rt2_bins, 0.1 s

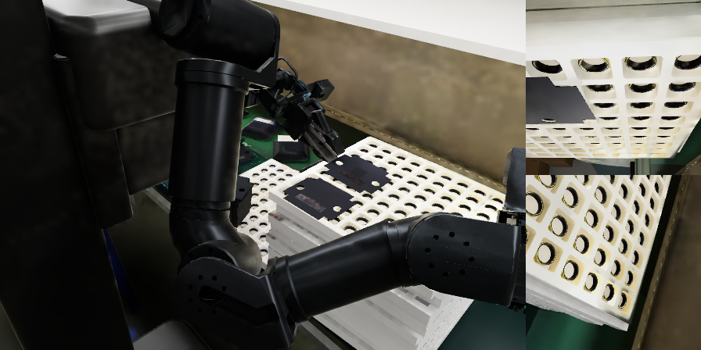R 257 -532 262, 71 41 -57, 49 -87 -2, 107. L 304 -191 253, 4 -87 -49, 2 -49 87, 20. Camera -327 -683 707, 56 63 -54, 75 -66 0

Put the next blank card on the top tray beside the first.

0 128 128 128 128 128 128 0 128 130 128 130 128 128 207
